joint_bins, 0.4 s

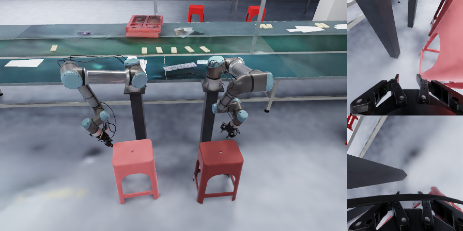R joints -83 -14 135 -190 -101 52, -199 -410 411, 32 24 -92, -62 -68 -39, 58. L joints 200 -13 119 -169 -91 0, -217 520 356, 17 -41 -89, -94 -35 -1, 58. Camera -1540 59 1745, 77 -3 -64, -4 -100 0

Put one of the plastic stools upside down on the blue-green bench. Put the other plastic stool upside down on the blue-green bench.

117 140 126 118 131 131 167 125 139 127 117 124 134 167
